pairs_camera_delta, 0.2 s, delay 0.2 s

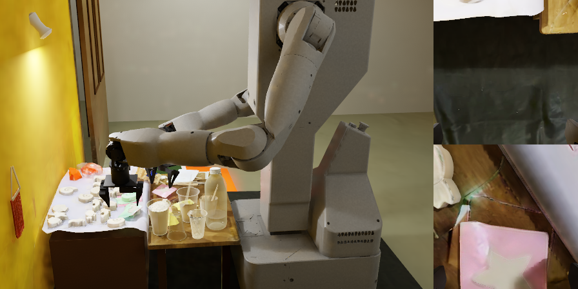R -236 165 2110, -11 98 15, -88 -16 45, 88. L -307 191 1628, -1 87 50, 100 -2 6, 89. Base. Camera 940, 0 -94 -34

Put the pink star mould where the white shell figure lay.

R: position x=-2 y=+17 z=+4 rotation rx=+0.1 ry=-0.2 rz=+0.2 grip=+2 | L: position x=+0 y=+0 z=+0 grip=+1 | base forward=+0 left=+0 turn_left=+0.0
